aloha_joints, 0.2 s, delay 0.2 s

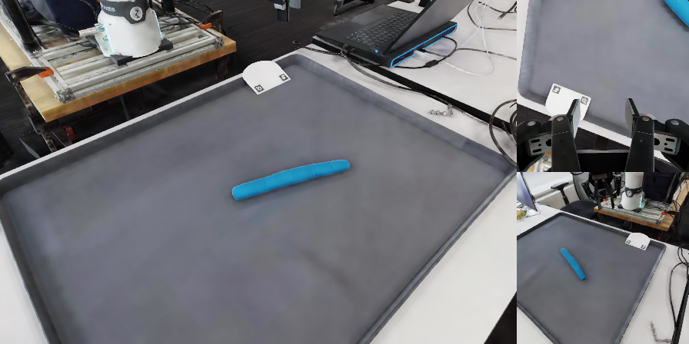R joints 5 -4 3 -129 10 124 -16, 489 106 256, -7 14 -99, 32 -93 -15, 49. Camera 926 -347 478, -53 46 -71, 65 76 1
[0.090, -0.061, 0.060, -2.259, 0.173, 2.168, -0.285, 0.56]

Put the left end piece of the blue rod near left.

[0.088, 0.171, 0.053, -2.085, 0.095, 2.236, -0.525, 0.57]
